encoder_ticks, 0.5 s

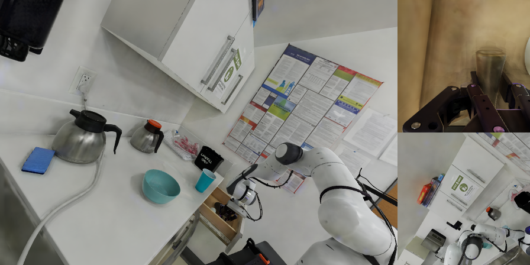R joints -31 61 -6 -102 18 162 0, 461 -372 -152, 0 1 -100, 79 62 0, 31. Camera 54 670 431, 71 -69 -15, -53 -66 53
1694,2740,1978,885,2249,3893,2048,31

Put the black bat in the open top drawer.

1701,2741,1973,886,2246,3892,2058,52
